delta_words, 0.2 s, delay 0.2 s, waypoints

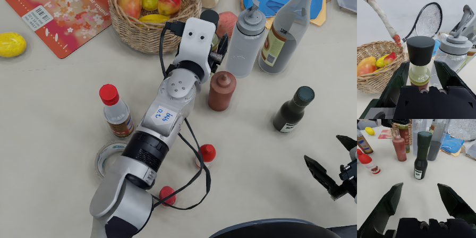R 259 587 178, -45 43 78, 87 0 49, 69. L 63 533 393, 37 21 91, 93 -1 -37, 48. Camera 668, 0 93 38, 100 0 0

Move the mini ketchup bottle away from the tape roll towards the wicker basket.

R away 1 tipaway 0 open 1 L left 10 up 6 near 19 tipaway 0 open 1
